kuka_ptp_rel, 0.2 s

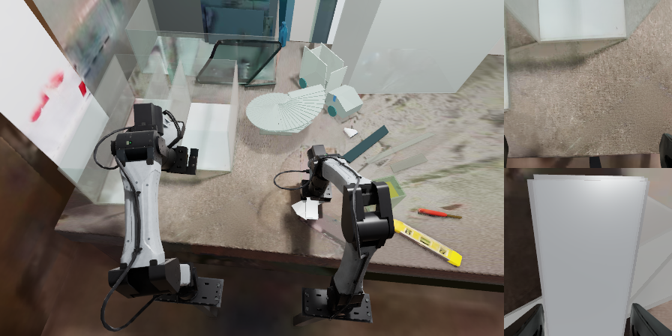R joints 11 112 75 -53 0 10, 343 -160 21, 0 0 -100, 3 -100 0, 56. L joints 12 78 99 -85 7 11, 277 270 303, 46 -2 -89, -1 -100 2, 98. Camera -127 35 937, 54 3 -84, 9 -100 2

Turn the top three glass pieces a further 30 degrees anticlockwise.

R: PTP_REL {A1 0.12, A2 -0.15, A3 0.34, A4 -0.54, A5 0.00, A6 0.27}
R: GRIP(55.5)
